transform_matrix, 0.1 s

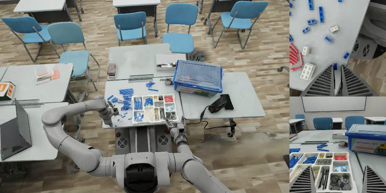R 362 -249 158, 93 2 -37, 2 -100 -3, 119. L 399 253 15, -1 0 -100, -95 -33 1, 15. Camera -129 -33 1271, 53 -1 -85, -5 -100 -3
right matrix: 0.368 0.016 0.930 0.362 -0.018 -1.000 0.025 -0.249 0.929 -0.026 -0.368 0.158; gripper: 0.119
left matrix: 0.326 -0.945 -0.014 0.399 -0.945 -0.326 -0.001 0.253 -0.003 0.013 -1.000 0.015; gripper: 0.015

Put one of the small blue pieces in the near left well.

left matrix: 0.322 -0.947 -0.002 0.404 -0.947 -0.322 -0.003 0.251 0.002 0.002 -1.000 0.018; gripper: 0.016
